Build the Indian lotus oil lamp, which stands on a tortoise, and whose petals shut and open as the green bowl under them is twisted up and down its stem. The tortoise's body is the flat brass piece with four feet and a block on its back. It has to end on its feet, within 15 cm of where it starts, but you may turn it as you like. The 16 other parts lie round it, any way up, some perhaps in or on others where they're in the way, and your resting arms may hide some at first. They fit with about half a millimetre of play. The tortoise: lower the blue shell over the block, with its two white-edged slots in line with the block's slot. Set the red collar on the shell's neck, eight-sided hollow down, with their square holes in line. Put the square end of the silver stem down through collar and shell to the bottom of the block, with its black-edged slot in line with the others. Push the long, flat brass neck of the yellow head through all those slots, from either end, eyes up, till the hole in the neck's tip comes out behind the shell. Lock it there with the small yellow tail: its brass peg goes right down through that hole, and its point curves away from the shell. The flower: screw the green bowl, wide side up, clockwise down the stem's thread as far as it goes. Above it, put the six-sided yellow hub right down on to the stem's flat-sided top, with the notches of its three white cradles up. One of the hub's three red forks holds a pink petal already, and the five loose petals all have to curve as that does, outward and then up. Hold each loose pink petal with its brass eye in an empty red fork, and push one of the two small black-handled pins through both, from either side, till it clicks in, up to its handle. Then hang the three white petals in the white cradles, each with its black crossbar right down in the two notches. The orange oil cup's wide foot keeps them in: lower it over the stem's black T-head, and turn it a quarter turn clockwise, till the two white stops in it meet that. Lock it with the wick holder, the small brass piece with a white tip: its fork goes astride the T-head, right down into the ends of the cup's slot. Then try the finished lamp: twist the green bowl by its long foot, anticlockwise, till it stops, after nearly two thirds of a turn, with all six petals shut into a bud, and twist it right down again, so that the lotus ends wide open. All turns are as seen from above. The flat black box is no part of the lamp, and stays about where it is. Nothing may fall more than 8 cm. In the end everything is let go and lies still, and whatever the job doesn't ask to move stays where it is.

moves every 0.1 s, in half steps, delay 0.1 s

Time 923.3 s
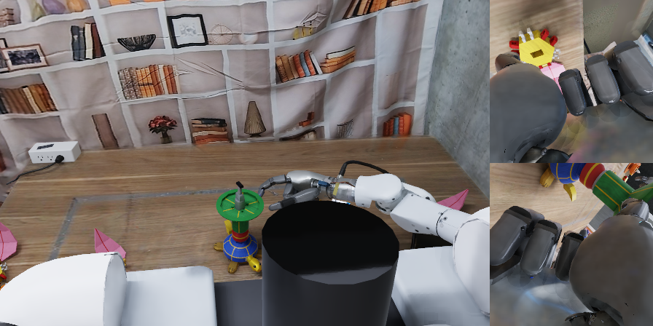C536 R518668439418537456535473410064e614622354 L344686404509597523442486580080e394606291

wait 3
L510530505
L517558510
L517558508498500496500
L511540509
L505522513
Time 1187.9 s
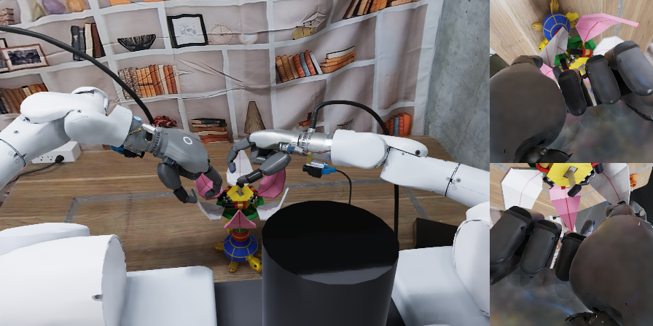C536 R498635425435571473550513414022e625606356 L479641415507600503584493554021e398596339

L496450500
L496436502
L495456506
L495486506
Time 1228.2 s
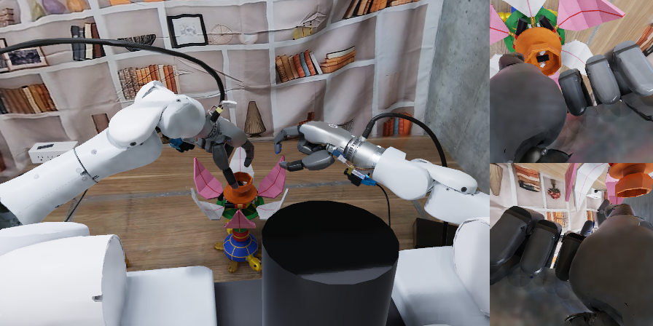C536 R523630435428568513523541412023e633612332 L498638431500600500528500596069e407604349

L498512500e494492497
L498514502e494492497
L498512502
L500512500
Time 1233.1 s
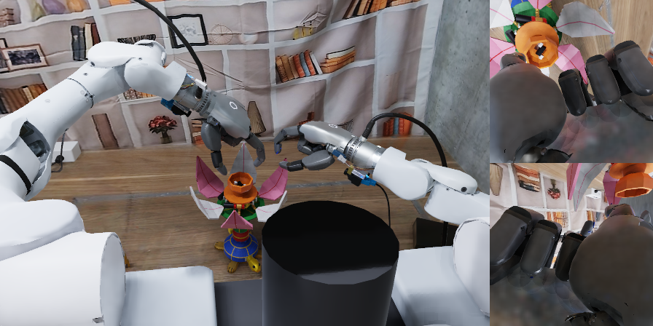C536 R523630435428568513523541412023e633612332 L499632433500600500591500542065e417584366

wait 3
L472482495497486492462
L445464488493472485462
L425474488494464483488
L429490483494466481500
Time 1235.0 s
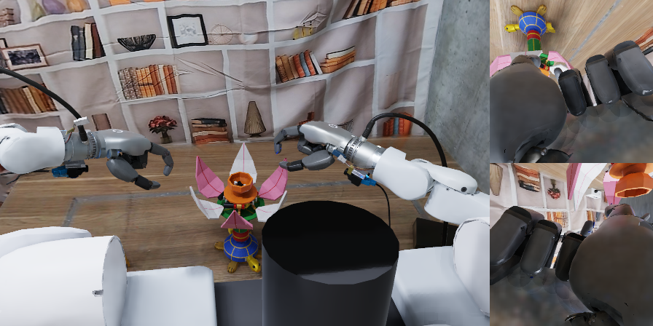C536 R523630435428568513523541412023e633612332 L457636424542591501533484593027e388583315

L451544485493476485500e503532446
L442556480491472485500e506528442
L436562479492470483500
L440562480491472485500
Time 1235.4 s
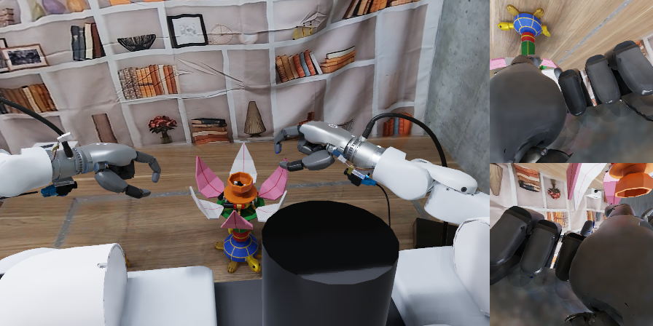C536 R523630435428568513523541412023e633612332 L450641423550587506518483597027e389587307

L440570478489472487500e505532450
L446568478489474487500e509554449
L452558481493476485500
L453554485495478487500
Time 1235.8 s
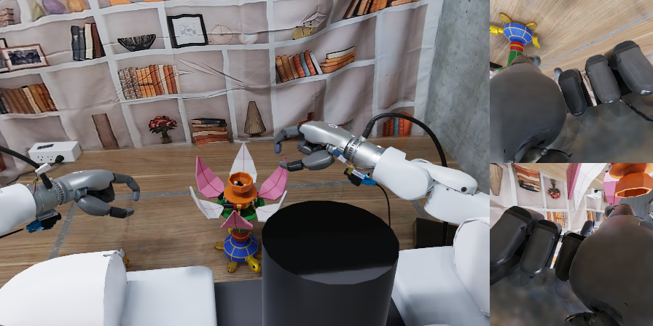C536 R523630435428568513523541412023e633612332 L439653420557582511499488599027e390594298

L451558487495476487500
L449562487493476487500e524572458
L469540491495486491500e523566468
L472532497499484490500
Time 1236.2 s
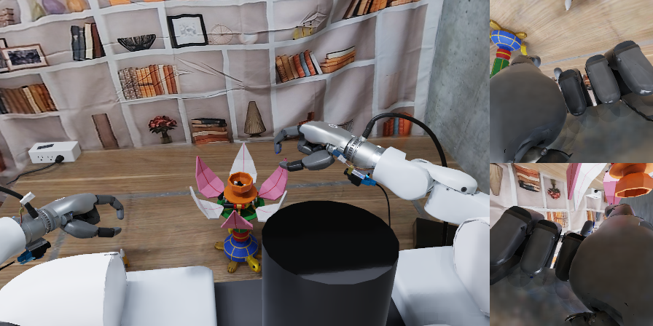C536 R523630435428568513523541412023e633612332 L430665416561578516484493598027e393603292

L466538501501482490500
L461560490495480489500
L473552489495486493500
L479540494497490494500
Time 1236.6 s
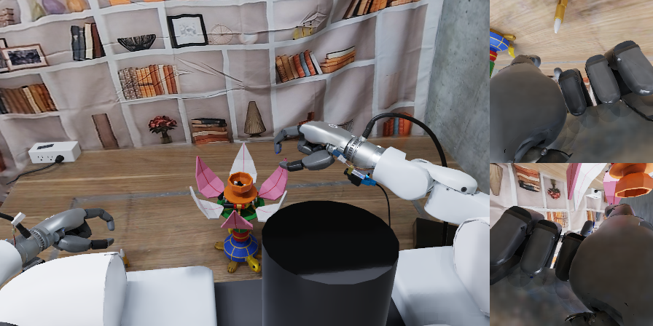C536 R523630435428568513523541412023e633612332 L424673416564574522472496596027e396610288

L482536496499490494500
L484534496498490496500
L486526497498492496500
L488522497498494496500
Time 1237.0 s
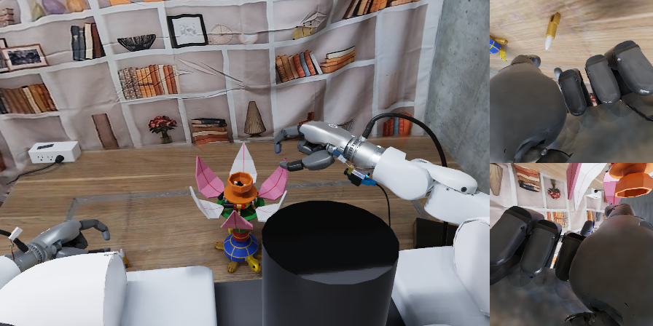C536 R523630435428568513523541412023e633612332 L421679415565572525466498594027e398614288

L490518497
L492514499500496498500
L492514499
L492516497498496498500
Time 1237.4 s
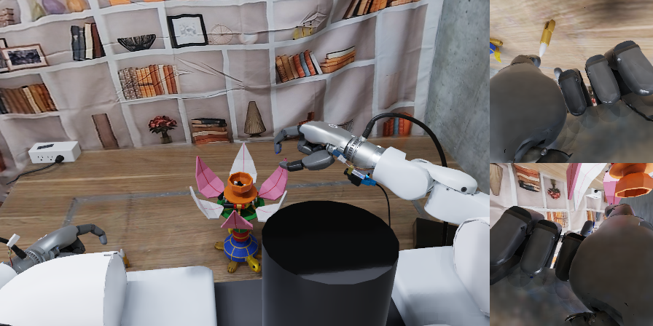C536 R523630435428568513523541412023e633612332 L419682415565571527463499593027e399615288

L492516497
L496508500
hold
hold
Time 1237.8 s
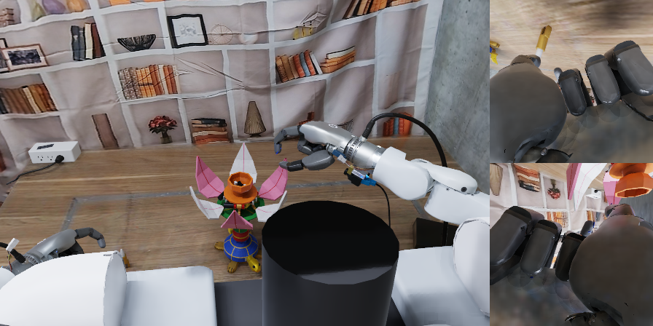C536 R523630435428568513523541412023e633612332 L418684415566570527462500592027e400617288

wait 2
L518518506500496498500
L533532513500494498500
L541534514
L535524516502496500500
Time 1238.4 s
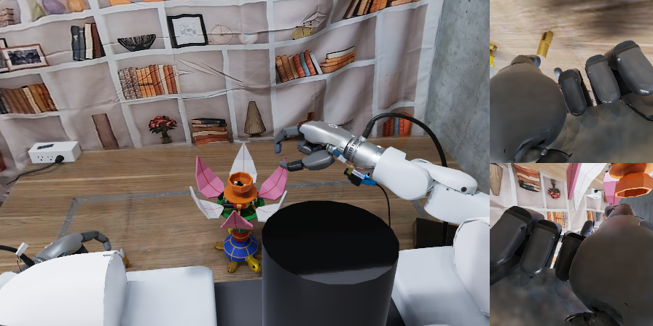C536 R523630435428568513523541412023e633612332 L421689416565570529459501591027e402620288

L521516512
L517514508
L511512507
L509512507
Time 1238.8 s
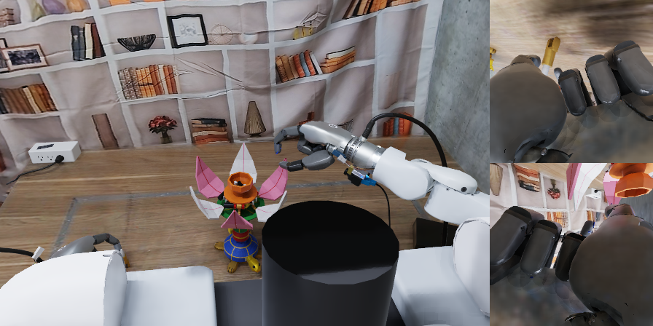C536 R523630435428568513523541412023e633612332 L426692418565570530458500591027e404623289

L509512507
L511512507
L506508505500500500472
L502504502500500500472
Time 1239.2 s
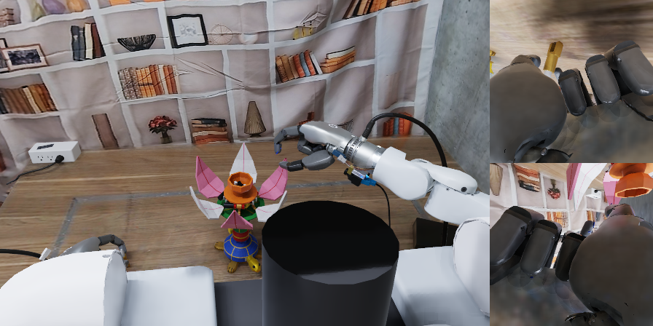C536 R523630435428568513523541412023e633612332 L428695419565570530458500591020e405625290

L498500502500500500491
L498500500500500500491
L498500500500500500491
L496494500
L494488501
L494476501
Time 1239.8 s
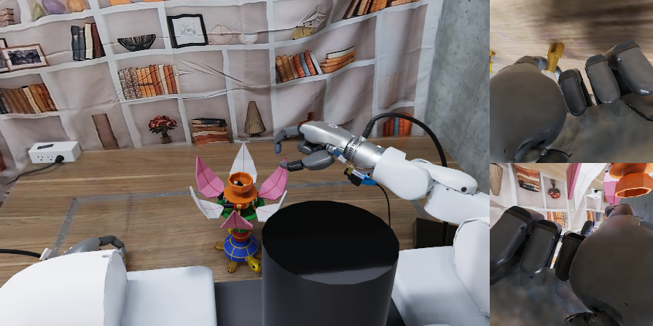C536 R523630435428568513523541412023e633612332 L428695419565570530458500591012e405625290

L496468504
L500464500
L504464498
L504476498
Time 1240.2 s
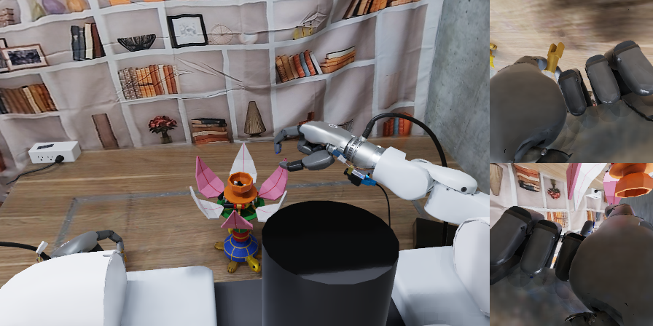C536 R523630435428568513523541412023e633612332 L428689419565570530458500591012e404622289

L502490500
hold
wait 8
L518456502493504505491
L538412506487508509491
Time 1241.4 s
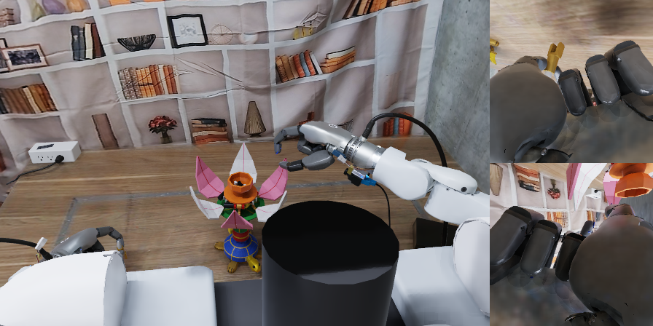C536 R523630435428568513523541412023e633612332 L428687419564571529458501591012e402620288

L555382512489512513491
L561388510488512515491
L565392511488512517491
L567392513490510517491
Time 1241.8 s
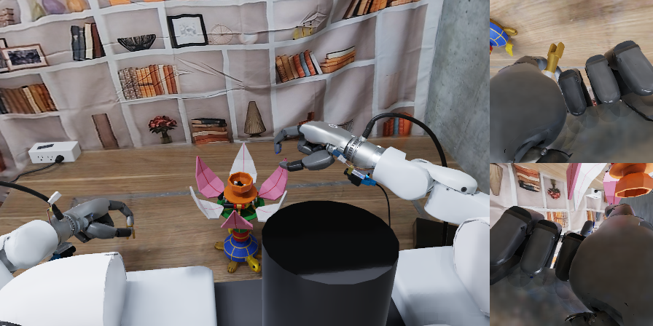C536 R523630435428568513523541412023e633612332 L438667421560579517463508593012e396608289

L573394515492508517491e485476545
L577398516494506518491e490486557
L583398518501504514491
L585400519503502514491
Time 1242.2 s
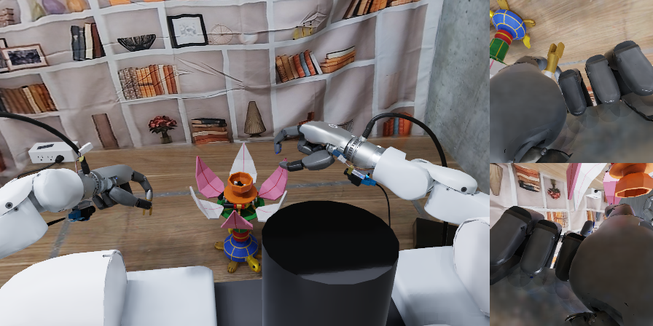C536 R523630435428568513523541412023e633612332 L452648423550586508466511593012e392602299

L591408519505498513491
L596406524507494511491e519520633
L596420522510494505491e531536628
L601430516512494497491
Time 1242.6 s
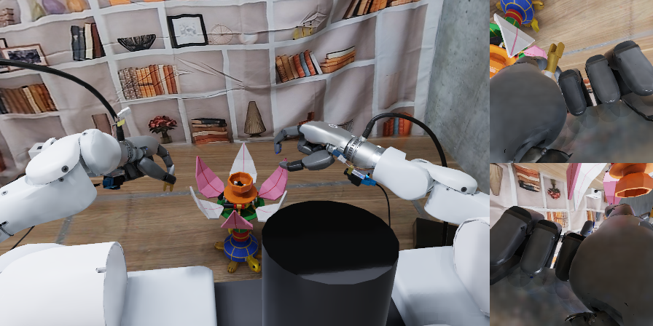C536 R523630435428568513523541412023e633612332 L465634426542590511460507591012e393600317

L594446509511494495491
L560470506504496496491
L562480506507496491491
L567488509510490485491
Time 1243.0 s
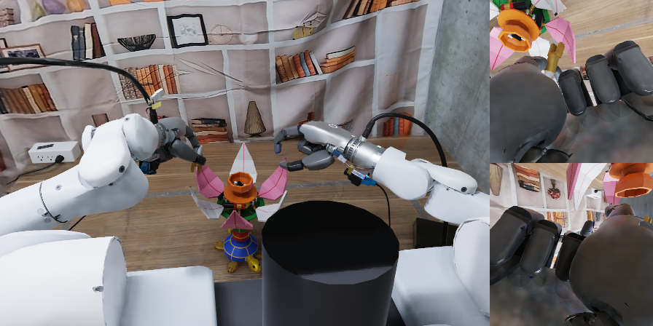C536 R523630435428568513523541412023e633612332 L479623429544588520456502590012e401607336

L588504503508486479491e651660521
L600518502507484471491e659656498
L598528502507484467491e653640473
L583536496503490470491e625606454
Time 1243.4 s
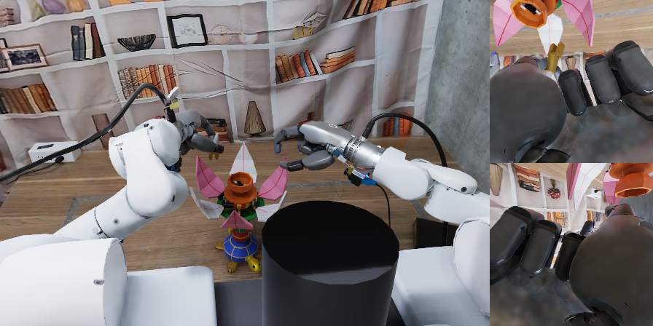C536 R523630435428568513523541412023e633612332 L491620432551580532449498586012e419626338

L551544493498496482491
L524534500501498490491
L516528500503498492491e550542443
L508520499501498494491e551536449
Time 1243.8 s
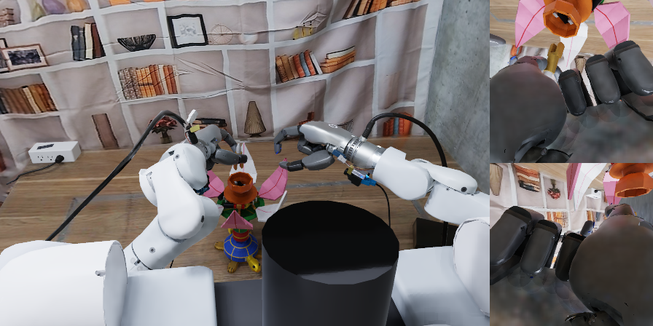C536 R523630435428568513523541412023e633612332 L501626432560572535447503585012e435640330

L502522498
L496518502
L498516502e532518465
L500516500e540520462
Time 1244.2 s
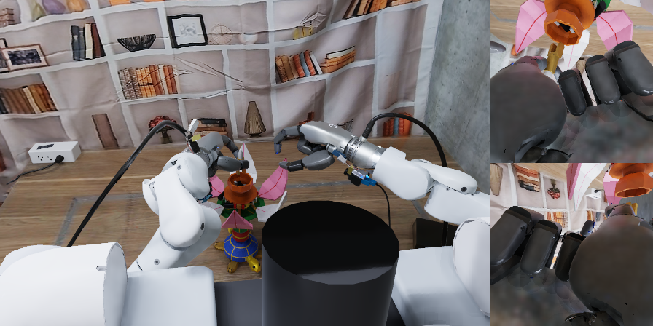C536 R523630435428568513523541412023e633612332 L502629431561571535446504584012e441645323

L498520500
L496516500
L498508500
Le513504491
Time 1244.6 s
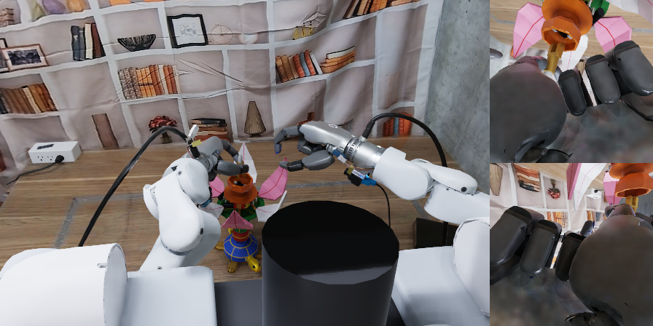C536 R523630435428568513523541412023e633612332 L501632431561571535446505584012e445647318

Le513504493
hold
hold
hold
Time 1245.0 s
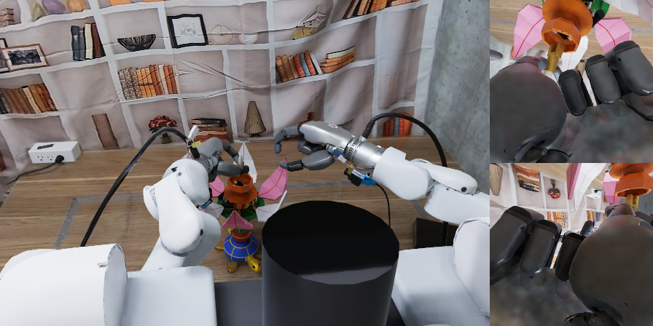C536 R523630435428568513523541412023e633612332 L501632431561571535446505584012e446648317

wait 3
L500504502502498500491
L498508504
L500514500
L502514498
L500512500e512506481
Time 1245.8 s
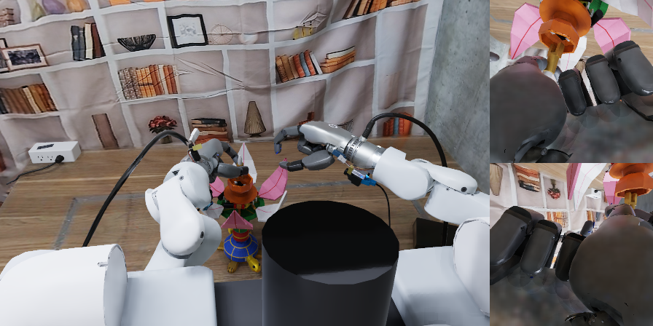C536 R523630435428568513523541412023e633612332 L501634432561571537445504584012e447648315

L500512500e512506481
L498510500
L498504500
hold
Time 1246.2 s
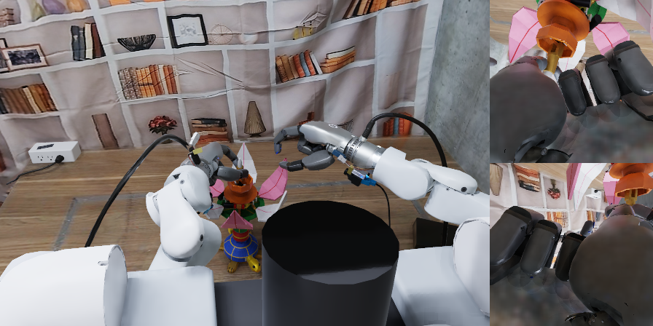C536 R523630435428568513523541412023e633612332 L501635432560571537445504584012e449649313

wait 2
L500504500
L500506500
L500510498
L500510498
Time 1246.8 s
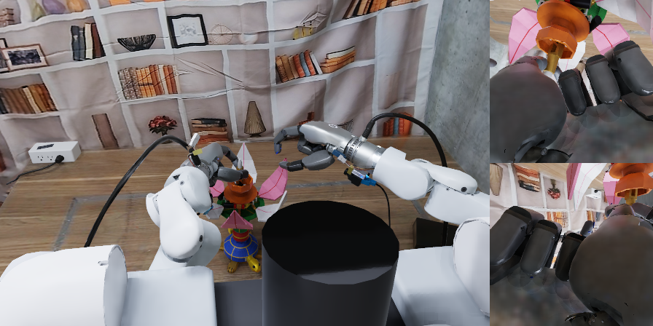C536 R523630435428568513523541412023e633612332 L501636432561571537445504584012e449649312

L500510500
L500510500
L500512500
L500512500
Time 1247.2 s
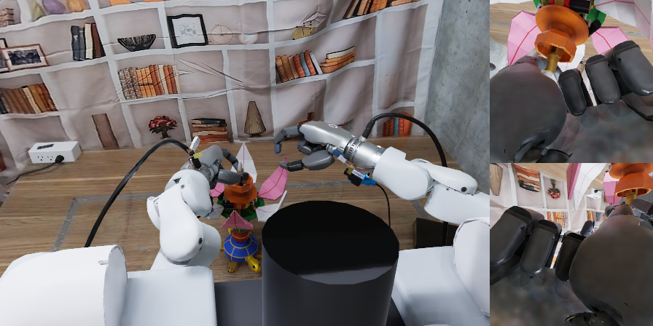C536 R523630435428568513523541412023e633612332 L501638432561571537445504584012e449649311

L500512500
L500510500
L500512500
L500512500
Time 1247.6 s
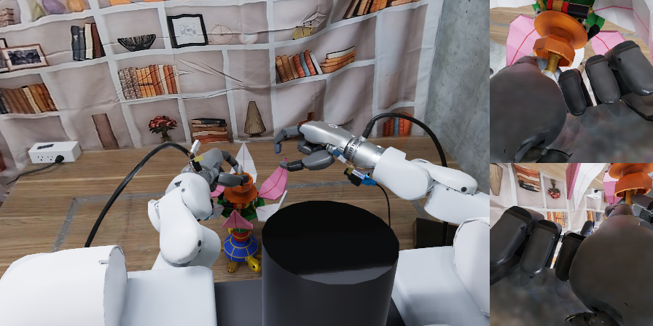C536 R523630435428568513523541412023e633612332 L501639432561571537445504584012e449649310

L498508498
L500504498
L500504498
L500504498
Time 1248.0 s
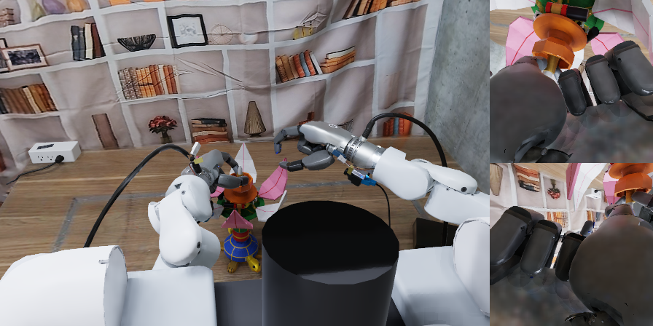C536 R523630435428568513523541412023e633612332 L501640432561570537445503584012e449649309

L500504498
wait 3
L500502500500500500520
L498502500500500500520
L490494497500500502515
L482484494
L477474492
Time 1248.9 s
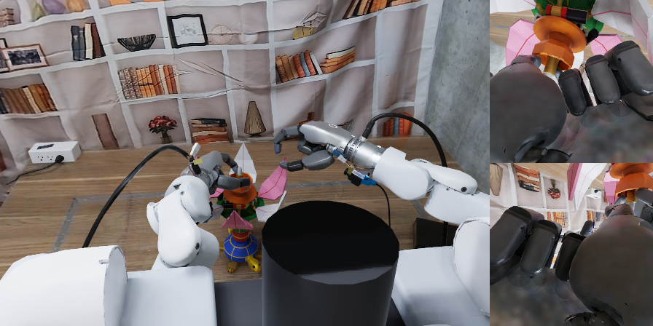C536 R523630435428568513523541412023e633612332 L501640431561571536446504584026e448649308

L473466489
L465454484
L460444480
L473458491
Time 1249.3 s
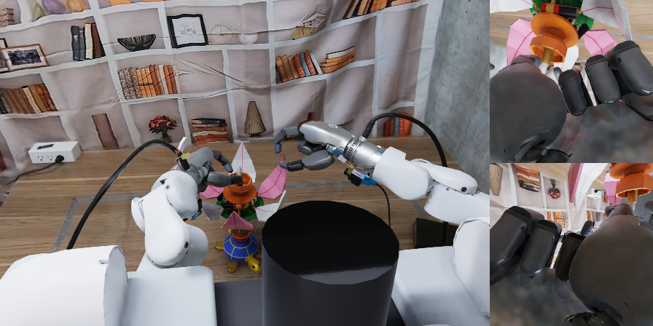C536 R523630435428568513523541412023e633612332 L496635427560572535446505584026e445649309

L488478501
L498492502
L498494502
L498494502
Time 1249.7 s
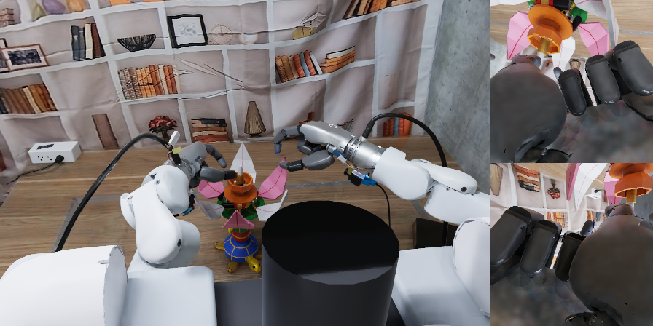C536 R523630435428568513523541412023e633612332 L493632426560571536445504584026e443648309

L498494502
L498494502
L498496502
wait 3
R522510486496502504540 L480498478500502498534
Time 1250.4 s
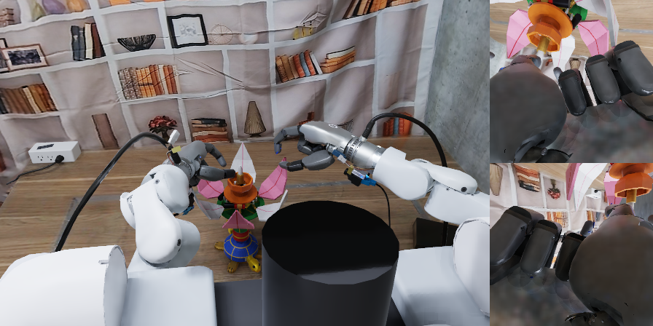C536 R523630435428568513523541412023e633611331 L493631427560571536445503584026e442648308

R541518470491506507540 L458498456502502496534
R552526463489506507520 L443500446502500496515
R533516473493502505505e508496461 L460506462
R532520477491504505500e502510458 L459512464502500498500
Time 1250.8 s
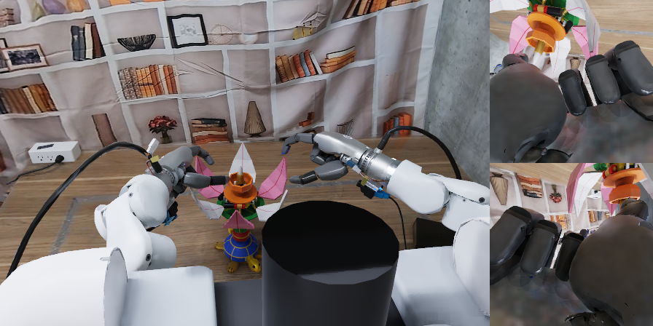C536 R529633430425565511519537409063e636607325 L486630420562569537447503584059e438647297

R545526474487508511500 L456516453505502494500
R551534469485510511500 L437524445502498496500
R534524481489506505500 L451522463
R524524484489506507500e495516465 L461538472500500496500
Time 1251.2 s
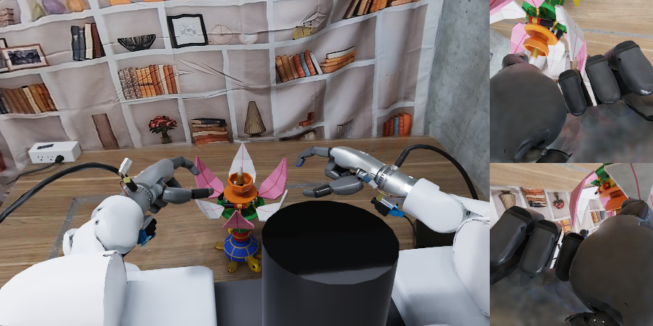C536 R537638424421561509512530406063e637608316 L479632412565566538448502585059e437644279

R524528482485508511500e492522461 L471552473505504490500
R528542477481510512500 L453578469503500490500
R517524488489506505500 L466558476
R507526493489506505500 L489562493498498498500
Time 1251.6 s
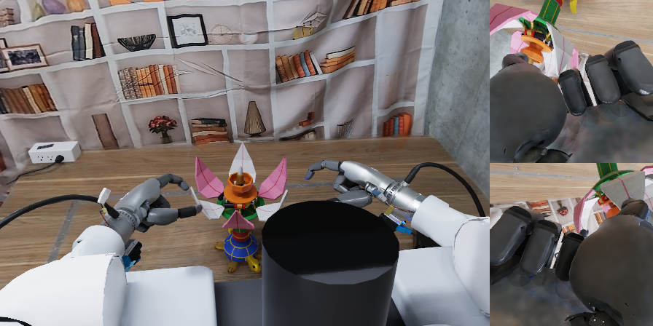C536 R541644420418556507506521402063e636610310 L473640407570560539450501587059e439639265

R503530492485506509500 L511564507505502494500
R500542484481508512500 L519582508501504490500
R501532488487506507500 L514560503499502494500
R492530495487506507500 L519552512500502496500
